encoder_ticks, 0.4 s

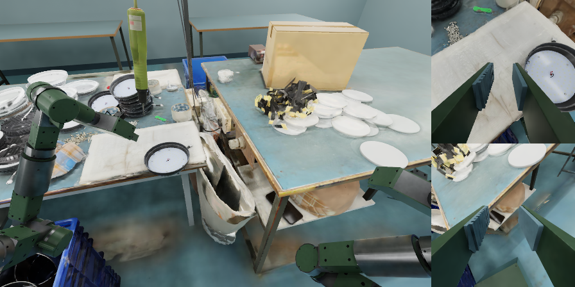R joints 138 -109 -57 -150 -34 132 -30, 458 -413 112, 70 -15 -70, -44 -86 -26, 41. L joints -130 -82 112 -116 -26 111 -14, 682 288 98, 53 -27 -80, -40 -91 4, 26. Torso joints 569. Base. Head 0 40. Camera 135 1 522, 77 0 -64, 1 -100 0
3623,809,1404,340,1665,3547,1705,41,564,1114,3321,733,1750,3308,1883,26,569,0,0,2048,2048,2504

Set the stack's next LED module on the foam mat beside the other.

3623,809,1404,340,1665,3547,1705,40,487,1072,3214,917,1876,3171,1896,26,569,0,0,2048,2048,2504
